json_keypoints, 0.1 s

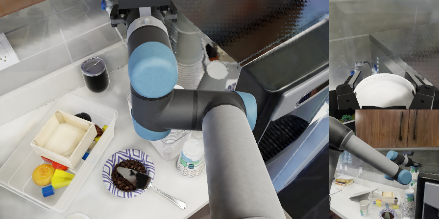R 659 -295 453, 86 -44 -26, -46 -89 0, 52. Camera 145 -5 895, 46 -32 -83, -57 -82 0
{"arm": {"points": [556.2, -242.3, 484.4, 675.7, -263.1, 452.7, 642.7, -327.4, 452.8]}}

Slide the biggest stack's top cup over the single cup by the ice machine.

{"arm": {"points": [555.1, -241.5, 491.7, 674.7, -262.5, 460.6, 641.7, -326.6, 460.8]}}
